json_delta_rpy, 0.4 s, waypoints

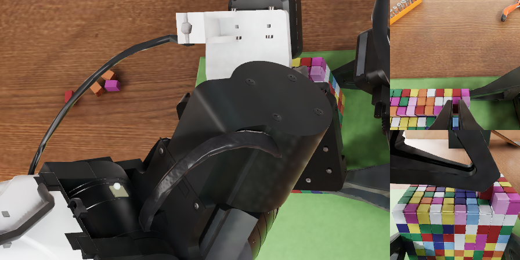R 326 10 28, -2 99 -14, 100 2 0, 81. L 339 27 84, 82 1 -57, 1 -100 -1, 6. Camera 25 -203 698, 37 41 -83, 18 -91 -37

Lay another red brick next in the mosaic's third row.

{"right": {"position": {"x": 0.4, "y": 0.0, "z": 0.6}, "rotation": {"roll": 0.2, "pitch": 0.8, "yaw": 0.3}, "grip": 0.83}, "left": {"position": {"x": -0.4, "y": -0.7, "z": -0.5}, "rotation": {"roll": -0.1, "pitch": 0.5, "yaw": -0.5}, "grip": 0.03}}
